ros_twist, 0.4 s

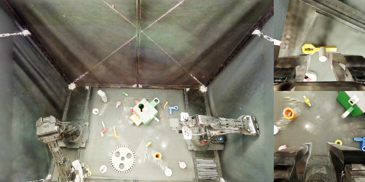R -1 -257 276, 0 29 -96, 100 1 0, 27. L -248 339 32, 9 -24 -97, 91 41 -1, 32. Camera -223 0 1250, 44 0 -90, 2 -100 1

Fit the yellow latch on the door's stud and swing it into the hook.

right_twist: {linear: {x: 0.000, y: 0.000, z: 0.000}, angular: {x: 0.00, y: 0.00, z: 0.00}}
right_gripper: {position: 0.027}
left_twist: {linear: {x: 0.000, y: 0.000, z: 0.000}, angular: {x: 0.00, y: 0.00, z: 0.00}}
left_gripper: {position: 0.032}
